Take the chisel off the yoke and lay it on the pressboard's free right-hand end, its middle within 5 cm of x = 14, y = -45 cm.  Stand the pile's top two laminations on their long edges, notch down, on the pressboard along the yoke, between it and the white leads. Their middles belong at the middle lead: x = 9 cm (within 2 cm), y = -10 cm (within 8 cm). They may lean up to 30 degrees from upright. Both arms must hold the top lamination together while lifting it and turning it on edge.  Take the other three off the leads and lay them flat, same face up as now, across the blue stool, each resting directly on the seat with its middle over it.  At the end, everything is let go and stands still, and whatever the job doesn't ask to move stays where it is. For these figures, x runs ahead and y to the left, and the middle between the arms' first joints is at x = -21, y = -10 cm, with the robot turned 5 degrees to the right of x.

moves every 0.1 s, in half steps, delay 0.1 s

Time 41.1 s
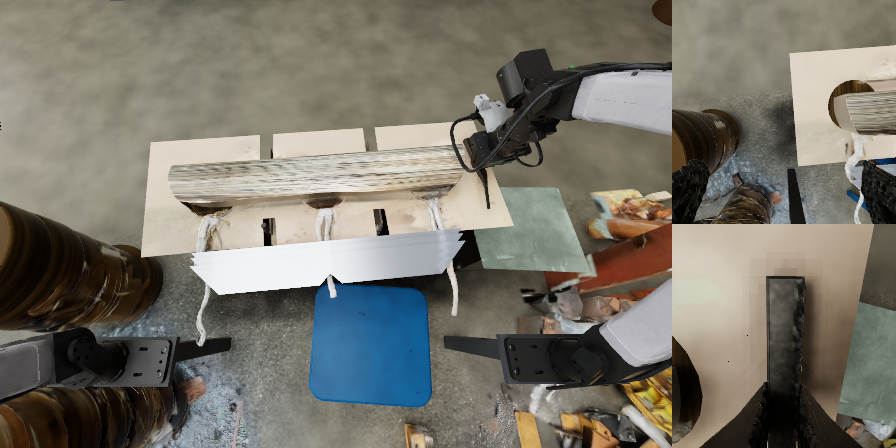C570 R577635335498598518597497524016 L388564304500589545600501499094

hold
hold
R499498499500500503525 L524518492497514506494
R499498499500500500525 L546536482495530512494
R503466479496498499521 L582560467491550516500
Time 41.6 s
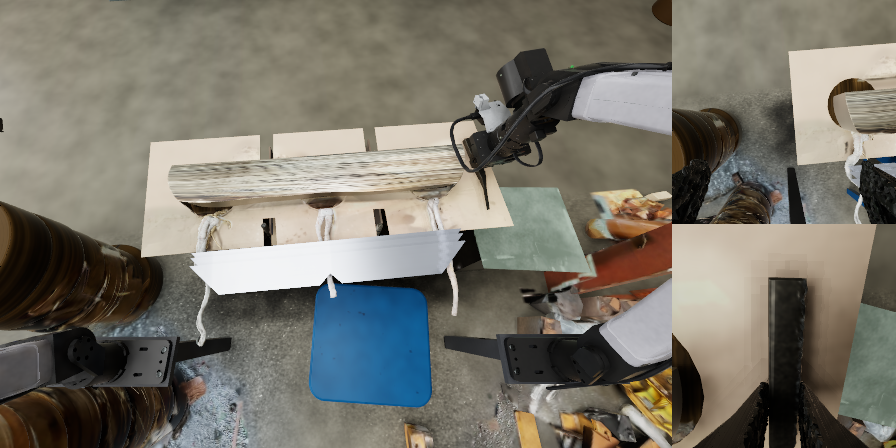C570 R577635336498598519597498524039 L391568303502591542600501494089

R507432457491496498500 L600566459494564522500
R499390424491474495540 L613570454495570523500
R490348399495454493540 L613574457495572523500
R462358376498424490530 L614576461494572522500
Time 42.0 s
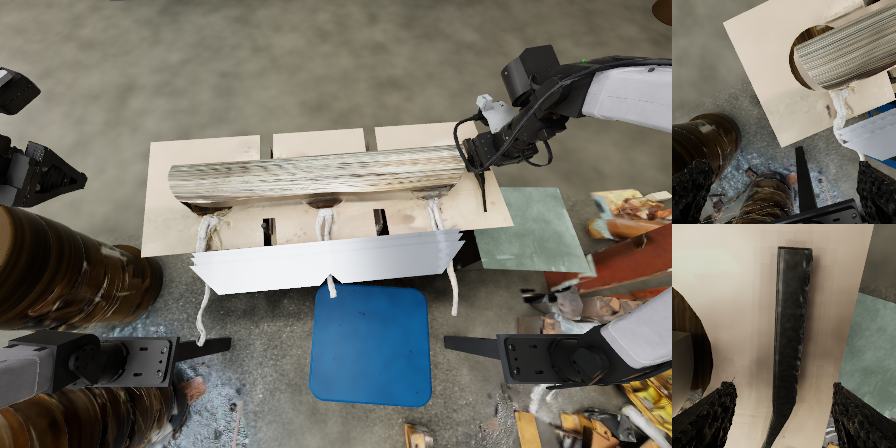C570 R577626329498599516595497532079 L412582294509595531590506456089

R441396354495406487510 L614580464494572522500
R412460344488398481505 L614580464495572520500
R397500346483398477500 L617586464492572520500
R385514362485402475500 L619590465490572520500
